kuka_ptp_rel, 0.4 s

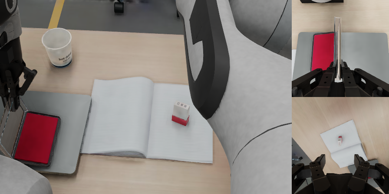R joints -14 -60 33 -164 43 116 59, 305 -105 298, 19 20 -96, -91 41 -9, 59. L joints -14 -2 27 -152 4 126 144, 303 327 105, -40 -5 -91, -2 100 -4, 6. Camera -228 -21 892, 59 6 -81, 10 -99 0

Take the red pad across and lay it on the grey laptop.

R: PTP_REL {A1 -0.24, A2 -0.29, A3 0.16, A4 -0.06, A5 0.21, A6 -0.25, A7 -0.19}
L: PTP_REL {A1 -0.04, A2 0.51, A3 -0.05, A4 0.01, A5 -0.33, A6 0.46, A7 0.19}
L: GRIP(0.0)
